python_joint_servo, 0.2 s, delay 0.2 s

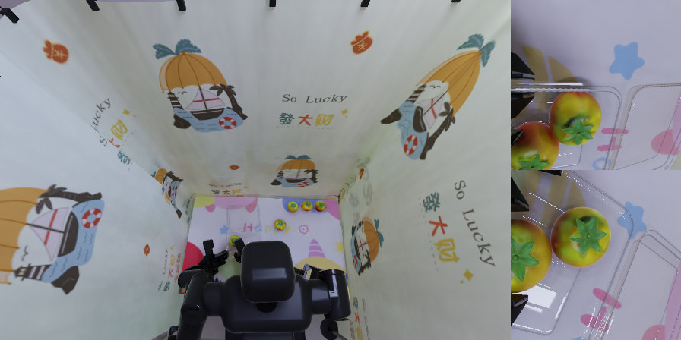R joints -1 -9 67 -97 -52 40 -59, 216 115 42, 45 21 -87, 43 -90 0, 80. L joints 47 17 10 -124 42 53 -1, 200 218 51, 43 -36 -82, 2 -91 41, 12. Camera 55 16 1454, 44 1 -90, -3 -100 -2
right.servo_j([-0.013, -0.159, 1.167, -1.694, -0.904, 0.701, -1.022])
right.gripper.move(0.080)
left.servo_j([0.816, 0.300, 0.168, -2.165, 0.739, 0.933, -0.024])
left.gripper.move(0.012)

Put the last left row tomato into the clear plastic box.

right.servo_j([-0.086, -0.274, 1.069, -1.965, -1.112, 0.980, -1.084])
left.gripper.move(0.003)
